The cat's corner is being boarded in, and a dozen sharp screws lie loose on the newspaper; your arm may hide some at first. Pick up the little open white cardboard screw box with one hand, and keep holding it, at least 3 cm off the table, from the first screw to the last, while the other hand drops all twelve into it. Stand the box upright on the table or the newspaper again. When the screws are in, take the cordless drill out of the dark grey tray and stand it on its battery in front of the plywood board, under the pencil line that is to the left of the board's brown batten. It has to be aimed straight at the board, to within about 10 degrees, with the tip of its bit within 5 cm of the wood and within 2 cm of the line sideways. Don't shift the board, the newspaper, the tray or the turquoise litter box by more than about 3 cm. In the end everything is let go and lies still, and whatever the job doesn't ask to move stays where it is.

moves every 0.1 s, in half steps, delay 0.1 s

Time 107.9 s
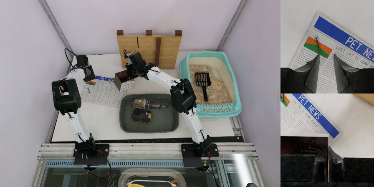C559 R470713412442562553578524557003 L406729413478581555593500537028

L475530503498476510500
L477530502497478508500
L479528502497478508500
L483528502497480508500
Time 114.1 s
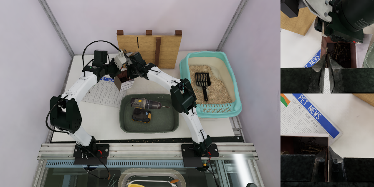C559 R470713412442562553578524557003 L460694400555557561555530422005

L514512487499508498525
L507516488499506498525
L477514489496494497521
L446510489494482496500
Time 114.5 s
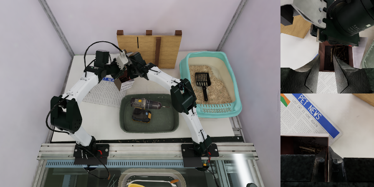C559 R470713412442562553578524557003 L462694400556556561554531422028

L429502490491476495500
L410490493492468493500
L404490491489464492500
L412500483488466493500
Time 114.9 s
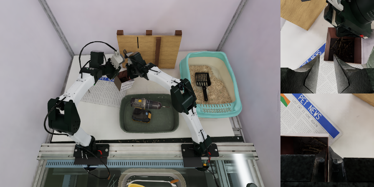C559 R470713412442562553578524557003 L453694400549556566563529428029

L410508479483466493500
L410512479480466492500
L416512478482468491500
L412508478482466491500
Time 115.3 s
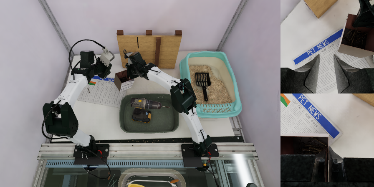C559 R470713412442562553578524557003 L438692400536558573578524442029

L413502478485464492500
L419500479485466492500
L415496481485464492500
L413492485487464491500
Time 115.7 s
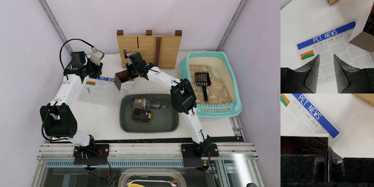C559 R470713412442562553578524557003 L426693398525562574588519455029

L417488489489466492500
L413492491489466492500
L413500491487464491500
L420508490487468491500
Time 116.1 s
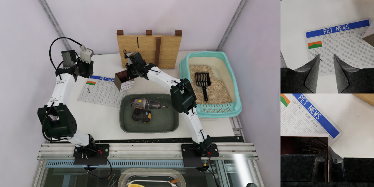C559 R470713412442562553578524557003 L413690398512563576595516472029

L422532491484464490500
L426554489484464490500
L436558491484466490500
L452576492485464492500
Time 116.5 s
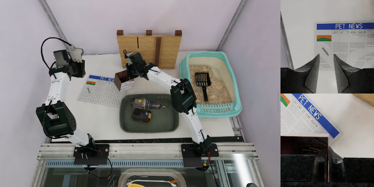C559 R470713412442562553578524557003 L403692398502567575598512487029

L465596492487462491500
L479602493487464491500
L487604495488462490500
L494600501492462493500
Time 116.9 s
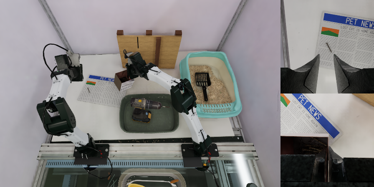C559 R470713412442562553578524557003 L397705396489573568599509506029

L501592502495464494500
L505596502492462493500
L504594503492462493500
L503590501493462495500
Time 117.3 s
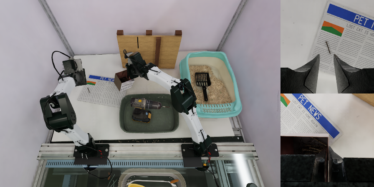C559 R470713412442562553578524557003 L399716396482575563598507520029

L503570496496472495500
L502558495496474495500
L498548496498478496500
L500550496496480497500
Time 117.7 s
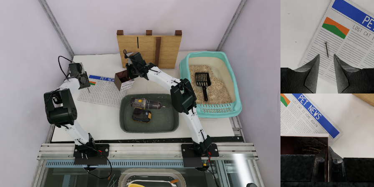C559 R470713412442562553578524557003 L399725397474577558594506534029

L503554492494484496500
L506550488494486496500
L504544489494488496500
L505542487495488498500
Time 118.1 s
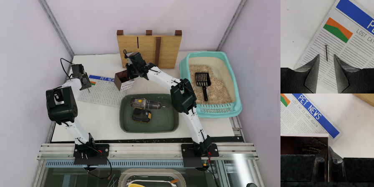C559 R470713412442562553578524557003 L399730398470578555591505541029

L505542487495490498500
L506542486493490499500
L504538485492492497500
L504532485493494499500
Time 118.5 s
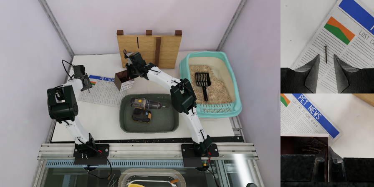C559 R470713412442562553578524557003 L400733398468578554589505545029

L502524486495498498500
L503520488
L505520487
L504522485
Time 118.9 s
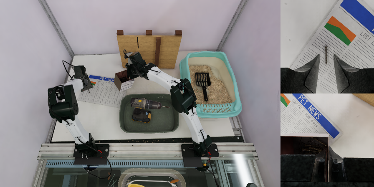C559 R470713412442562553578524557003 L400734399468578553588505546029

L505520487495500498500
L504516489
L503508496
hold
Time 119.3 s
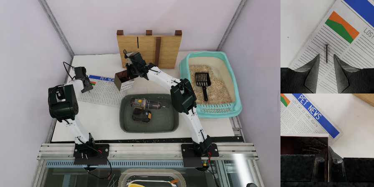C559 R470713412442562553578524557003 L400736397468580551588506547029

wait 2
L500506500
L500514500
L500520500
L500522500
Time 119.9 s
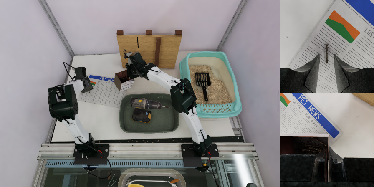C559 R470713412442562553578524557003 L400737397468580551588506547029

L500518500
L501522497
L502526495497502499472
L502532490496502500472
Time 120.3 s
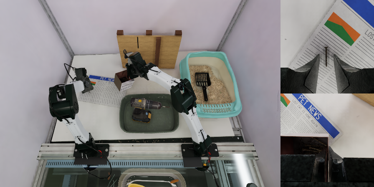C559 R470713412442562553578524557003 L400738398467578553588505547023

L503530488493502499483
L502528481490502498500
L508496480492518502500
L513464480497534504500
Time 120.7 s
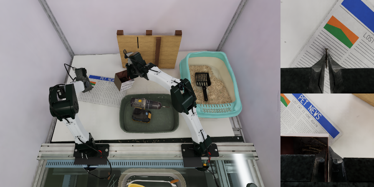C559 R470713412442562553578524557003 L400738399467577555588504547005

L533440482501548506497
L548416485505556506497
L561398497511560508497
L573396500513564509497
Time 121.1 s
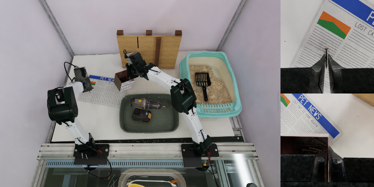C559 R470713412442562553578524557003 L403732397475576560595506532005

L581406496512566510497
L580408495512566510497
L576404496513564509497
L575400499515564508497
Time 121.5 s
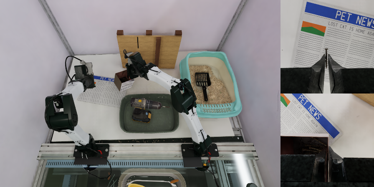C559 R470713412442562553578524557003 L412721396491572569600508505005

L578390504518564509497
L580386505520564508497
L586388503520564508497
L589394499518564509497
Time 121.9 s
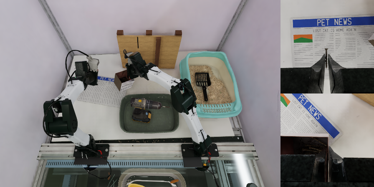C559 R470713412442562553578524557003 L422710397508568573597512479005

L591404496518564509497
L593412495517562507497
L570430493514550506497
L573438491516548506497
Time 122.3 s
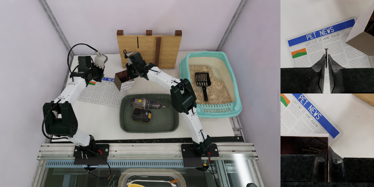C559 R470713412442562553578524557003 L433700398525564573587517455005

L581446492516550506497
L570452493515544504497
L581456496517546503497
L584466499517548503497
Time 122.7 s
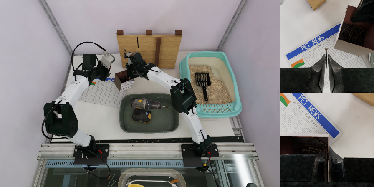C559 R470713412442562553578524557003 L443697397538561569577522440005

L572474501514542502497
L583476502515546504497
L586476503517548503497
L575472504516542501497
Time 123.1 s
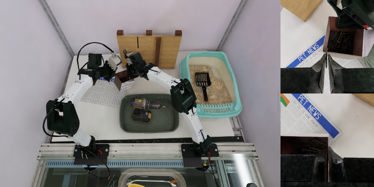C559 R471713412443563553579524557003 L453697397549560563563526427005

L567478501513534500497
R495496498 L552482502510522497497
R495496498 L542484504509516496497
R492496497 L536486505507512497497
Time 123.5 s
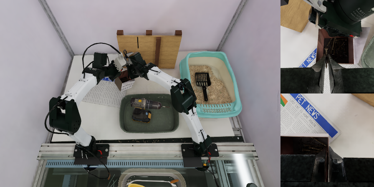C559 R472714412444563553579523556003 L459697397554559560555529422005

R492494497 L527488505506510495525
R490494498 L520490504505508496525
R493494499 L500470482498522501523
R498496501 L480448459491534504500
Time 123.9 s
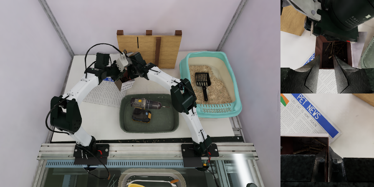C559 R471713412442562552578524558003 L462697398555559559553530421029

L485434432487542506515
L493434412486544507514
L506456402483542506510
L517462387481542507517
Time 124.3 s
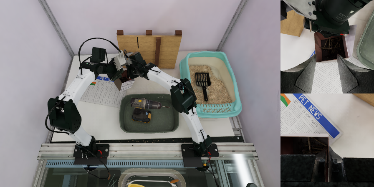C559 R470713412441562552578525558003 L459691393560563549541528413044

L526450385485544505517
L533444389487542504512
L534442386487542502516
L533450384486542503515
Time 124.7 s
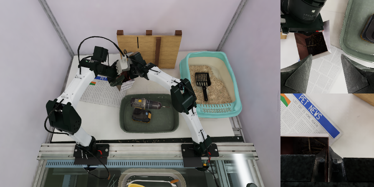C559 R470713412441562552578525558003 L462687380563571531523521405065

L528458389486538503511
L531464389484540503506
L531470394483538502505
L528472402485536501500
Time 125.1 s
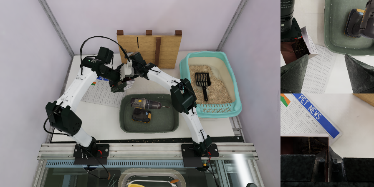C559 R471713412442562552578525557003 L466685369563576518509515402079

L519476424488528499500
L515480435489524496505
L515480444491522495505
L518482445491520495500
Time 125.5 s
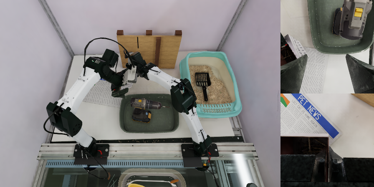C559 R471713412442562553578524557003 L468685360561579506497510401085

L519482447491520495500
L515480453491518495500
L513482458493516495500
L512482461493516495500
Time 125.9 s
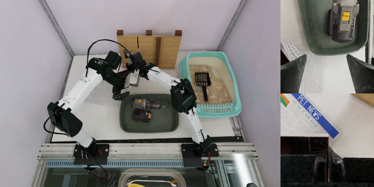C559 R471713412442562553578524557003 L470685356560580500491507401085

L512482461492516493500
L512484461490514494500
L510482466492512493500
L508482471492510493500
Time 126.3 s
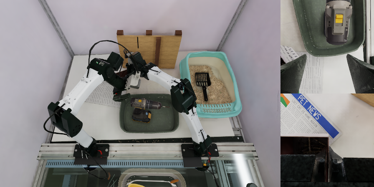C559 R471713412442562553578524557003 L471685354559580497487506401085

L506482475494508492500
L505482478494508492500
L505482478494508492500
L505482478494508492500
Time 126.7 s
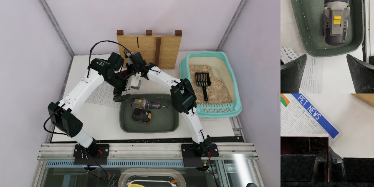C559 R471713412442562553578524557003 L472685354560580497486506401085

L506482481495506494500
L505484487497504495500
L503490492
L500496496
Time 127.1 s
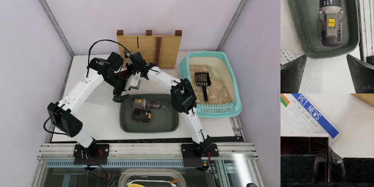C559 R471713412442562553578524557003 L472683351562578493484504401085

hold
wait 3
R529502506501502497498
R558502510501506493498
R587504514502508490498
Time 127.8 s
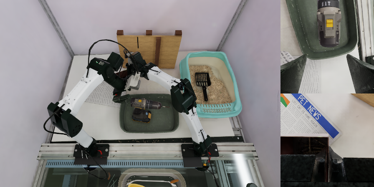C559 R471713412442562553578524557003 L472683351562578492483503401085

R582502513502508490498
R592498520504508489498
R594496519506508488498
R601504511505508487498
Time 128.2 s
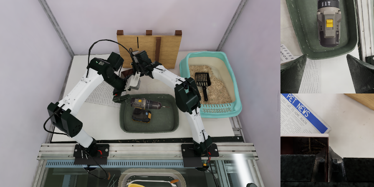C559 R482713415447565555582522553003 L472683351562578492483503401085

R580506505503506488498
R583508511505506487498
R588510513505506487498
R604518507504506485498
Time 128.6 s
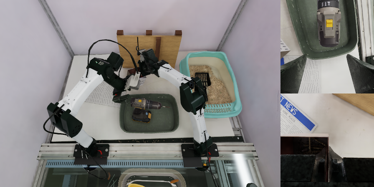C559 R494712417452566558585518550003 L472683351562578492483504401085

R586516507503506488498
R589516510505506487498
R587518509505506487498
R590522503504506485498
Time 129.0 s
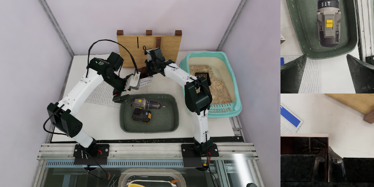C559 R505713418457568560588514546003 L472683351562578492483504401085

R604526503503508483498
R610528507504510480498
R607530506505510482498
R607534506504508480498
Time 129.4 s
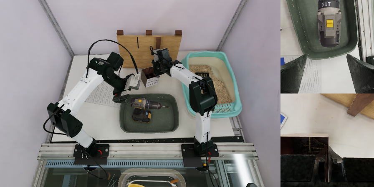C559 R520715420465569563591509541003 L472683351562578493483504401085

R604538503504508480498
R598540501504508480498
R577556498502504486498
R556568495501502488498
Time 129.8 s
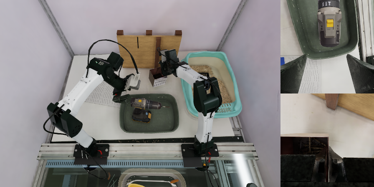C559 R533718421472570565593503537003 L472683351562578493484504401085

R533570495500498491498
R520572495501496493498
R515560495499498494498
R515554495499498494498
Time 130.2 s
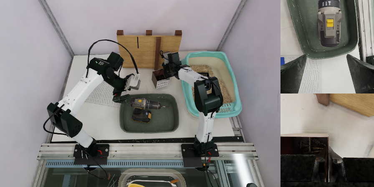C559 R535722421473569567593501536003 L472683351562578493484504401085

R515550490495498494520
R516550488494498492520
R517550485491498491517
R522562472483498488500
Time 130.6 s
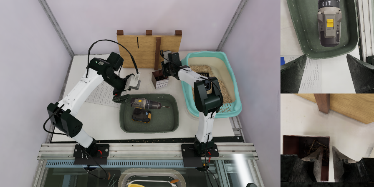C559 R534719425471563572593501537021 L472683351562578493484504401085

R527530456479500488500
R532490447479500488500
R539456430479500488500
R548432421479502488500
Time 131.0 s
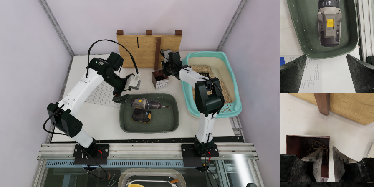C559 R534715423471563572593501537021 L472683351562578493484504401085

R567438401476508487500
R586464378469514486500
R599492361462520485500
R580538386460516486500
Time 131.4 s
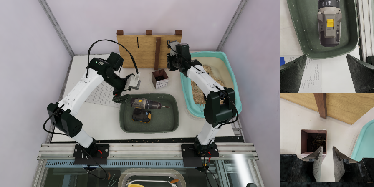C559 R542687413472557577594501533021 L472683351562578493484504401085

R584556379455518484500
R586562376452520483500
R575578393452518483500
R582552385455522486500
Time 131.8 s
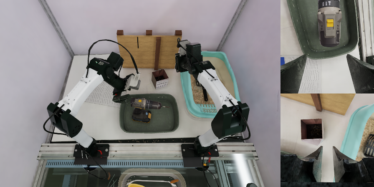C559 R551679400478559577596502527021 L472683351562578493484504401085

R585536381458522487500
R597530366454526487500
R580542390457520485500
R552558424460514486500
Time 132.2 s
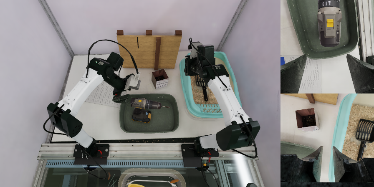C559 R562671387485561578598502517021 L472683351562578493484504401085

R527574456461506488500
R520586473459504489500
R518582478463504487500
R518580482465504488500
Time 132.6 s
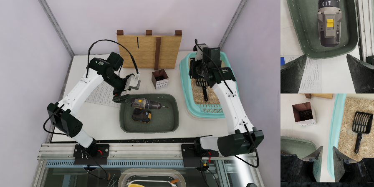C559 R563671383486564576599502516021 L472683351562578493484504401085

R517572485468504489500
R514554484476502492500
R510536484484502494500
R506518486492500497500
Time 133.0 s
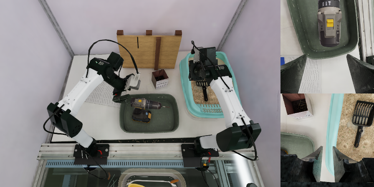C559 R564678382490572569599501514021 L472683351562578493484504401085

R503512492
R500508496
hold
hold
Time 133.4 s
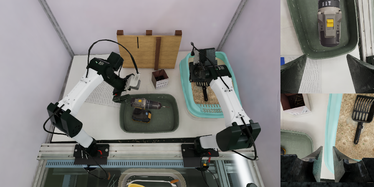C559 R565681381491574566599500514021 L472683351562578493484504401085

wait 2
R498496501
R498496501
R498496501
R498494501
R498494501
R498494501
R498494501 L518520491
R499496503 L537540484
L548556479498498501500
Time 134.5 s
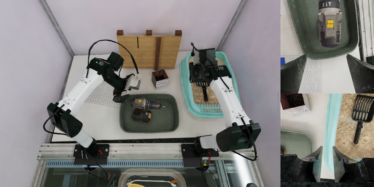C559 R565680380491574566599500514021 L474684350562578493482505402085

L549564483498494501500
L547560495500492500500
L544556503502490499500
L542552504504492498500
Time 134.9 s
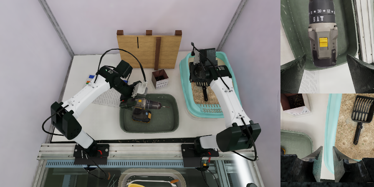C559 R566680381491574567599500514021 L481692346561578490481503402085

L542554504502492499500
L529542506502494499486
L517530507500494500486
L507522510499494503460
